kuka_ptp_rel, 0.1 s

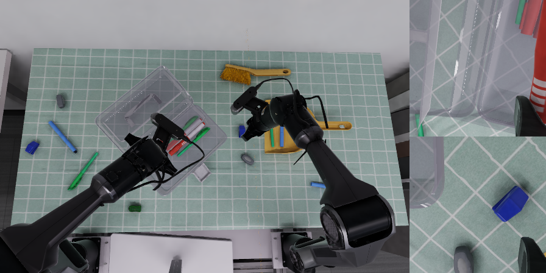R joints 16 104 -72 6 56 -30, 349 -184 94, 8 9 -99, 68 -73 -1, 20. L joints -46 94 -69 14 65 -13, 257 102 141, 17 7 -98, -60 -79 -16, 15. Camera 147 12 868, 21 -6 -98, -1 -100 6

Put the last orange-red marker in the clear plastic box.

R: PTP_REL {A1 -0.48, A2 0.44, A3 -0.48, A4 -0.27, A5 0.53, A6 1.68}
R: GRIP(19.4)
L: PTP_REL {A1 -1.03, A2 1.37, A3 -1.38, A4 0.35, A5 0.08, A6 -0.55}
L: GRIP(0.0)
